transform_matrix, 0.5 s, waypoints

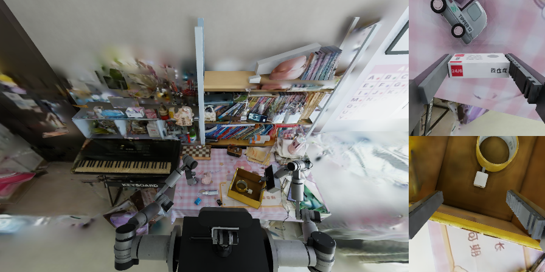R 426 -307 148, 8 35 -93, 99 -12 3, 66. L 496 205 64, 0 0 -100, -95 -30 0, 53. Camera -112 44 1203, 70 4 -72, 4 -100 -2
right matrix: 0.104 0.992 0.075 0.426 0.929 -0.124 0.348 -0.307 0.355 0.034 -0.934 0.148; gripper: 0.066
left matrix: 0.299 -0.954 0.000 0.496 -0.954 -0.299 0.003 0.205 -0.003 0.000 -1.000 0.064; gripper: 0.053

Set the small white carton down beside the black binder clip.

right matrix: 0.111 0.991 0.075 0.427 0.929 -0.130 0.346 -0.307 0.353 0.031 -0.935 0.148
left matrix: 0.275 -0.961 0.011 0.472 -0.961 -0.275 -0.006 0.175 0.009 -0.009 -1.000 0.132; gripper: 0.036
